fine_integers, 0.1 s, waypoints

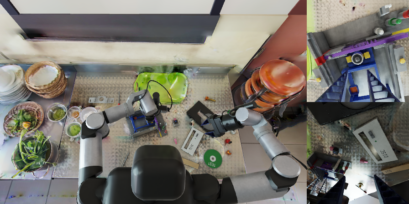R 326 -323 163, 8 45 -89, -87 -39 -28, 52. L 429 -1 92, 8 -11 -99, -100 -7 -7, 35. Camera 44 -2 1171, 41 -2 -91, 0 -100 2
32588,-32334,16306,-22967,13925,2313,5192,42863,-84,9232,22686,-21229,2015,3506

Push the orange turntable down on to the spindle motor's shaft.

31873,-34189,16207,-21819,16044,3085,5161,42801,-149,9230,22584,-21304,1961,3434
